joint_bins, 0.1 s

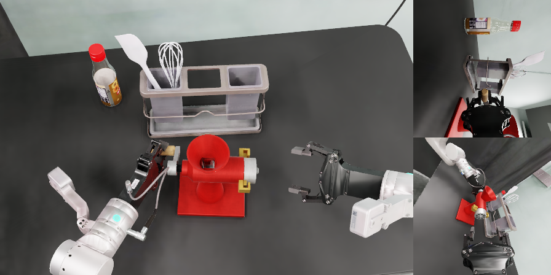R joints 0 62 -23 -104 0 -24 26, 406 -156 145, 48 81 -35, 69 -11 71, 62. L joints 2 18 17 -90 -106 15 2, 506 77 82, 84 -52 -16, 17 -2 98, 19. Camera 100 42 841, 49 -6 -87, -13 -99 0

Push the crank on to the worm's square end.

128 128 128 128 128 128 128 225 128 127 129 126 127 127 135 0
